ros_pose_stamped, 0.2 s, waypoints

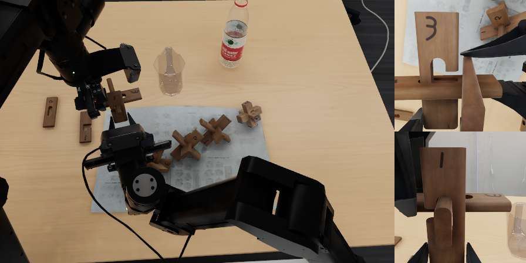R 319 129 148, 96 26 6, 27 -96 -5, 28. L 343 165 193, 2 -12 -99, -96 -28 2, 28. Camera -1 4 704, 46 -5 -88, -5 -100 3
right_pose: {position: {x: 0.3194, y: 0.1294, z: 0.1479}, orientation: {x: -0.682, y: -0.074, z: -0.719, w: 0.115}}
right_gripper: {position: 0.0282}
left_pose: {position: {x: 0.3429, y: 0.1652, z: 0.1927}, orientation: {x: 0.800, y: -0.596, z: 0.042, w: 0.042}}
left_gripper: {position: 0.0280}

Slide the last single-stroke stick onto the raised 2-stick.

right_pose: {position: {x: 0.3234, y: 0.1317, z: 0.1478}, orientation: {x: -0.682, y: -0.074, z: -0.718, w: 0.116}}
right_gripper: {position: 0.0003}
left_pose: {position: {x: 0.3426, y: 0.1644, z: 0.1928}, orientation: {x: 0.801, y: -0.596, z: 0.043, w: 0.041}}
left_gripper: {position: 0.0000}
